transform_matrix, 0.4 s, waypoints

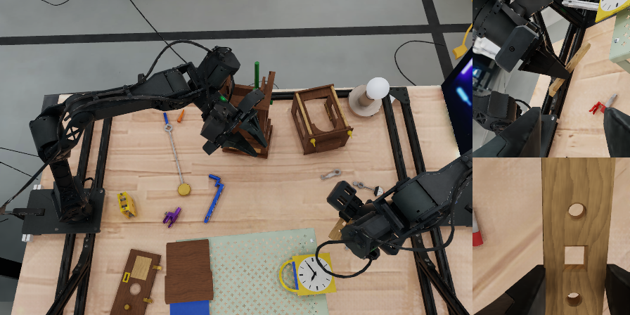R -71 -226 171, 20 26 -95, 60 73 33, 28. L 62 -22 285, -66 -69 -30, -29 60 -75, 30. Camera -287 1 1009, 41 3 -91, -1 -100 -4
right matrix: -0.774 0.601 0.199 -0.071 0.633 0.729 0.259 -0.226 0.011 0.327 -0.945 0.171; gripper: 0.028
left matrix: -0.695 -0.293 -0.656 0.062 0.402 0.599 -0.693 -0.022 0.596 -0.745 -0.299 0.285; gripper: 0.030

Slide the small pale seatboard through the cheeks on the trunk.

right matrix: -0.964 0.202 0.171 -0.071 0.254 0.890 0.378 -0.156 -0.075 0.408 -0.910 0.210; gripper: 0.000
left matrix: -0.674 0.107 -0.731 -0.004 0.669 0.508 -0.542 -0.039 0.313 -0.855 -0.414 0.251
